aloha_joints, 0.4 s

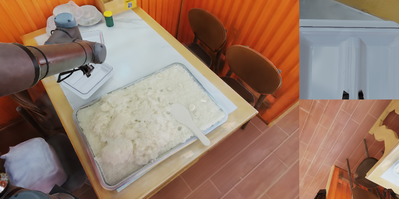R joints 46 -126 109 -95 -71 -42, 377 -365 428, 48 -1 -88, -3 100 -3, 88. L joints 104 -62 99 -127 -90 23, 560 581 39, 0 0 -100, 15 99 0, 15. Camera 128 13 795, 48 24 -84, 44 -90 0
[1.813, -1.082, 1.730, -2.212, -1.565, 0.400, 0.17, 0.801, -2.196, 1.908, -1.655, -1.242, -0.735, 1.00]

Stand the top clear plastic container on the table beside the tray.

[1.811, -1.109, 1.718, -2.173, -1.565, 0.398, 0.00, 0.801, -2.196, 1.908, -1.655, -1.242, -0.735, 1.00]
